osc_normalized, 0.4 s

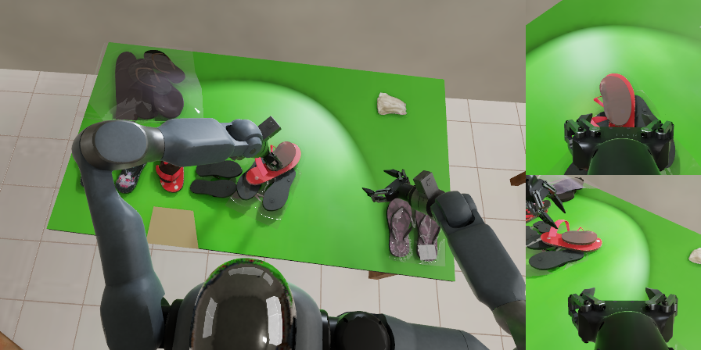R 456 -358 155, 50 45 -74, 67 -74 0, 94. L 528 -27 127, 25 -26 -93, -76 -65 -2, 93. Camera 45 -17 1257, 34 1 -94, 7 -100 1

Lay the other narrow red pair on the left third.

[-0.002, 0.000, -0.002, 0.000, 0.000, 0.000, -0.83, 0.049, -0.074, -0.226, 0.012, 0.001, -0.014, -0.78]
